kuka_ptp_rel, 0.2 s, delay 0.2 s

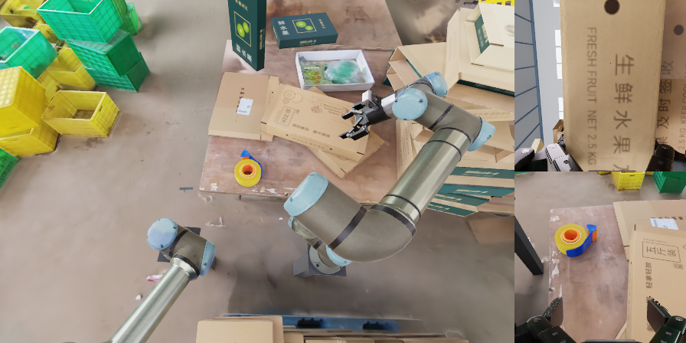R joints 50 -103 97 -66 -59 -306, 419 -320 662, 13 58 -81, 99 -16 5, 88. L joints -113 -24 89 -62 -32 -272, -519 155 185, 15 -99 2, 0 -2 -100, 73. Camera -170 -31 1363, 47 3 -88, 7 -100 0

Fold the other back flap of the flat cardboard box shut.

L: PTP_REL {A1 0.01, A2 -0.01, A3 0.00, A4 -0.03, A5 0.01, A6 -0.06}
L: GRIP(39.8)
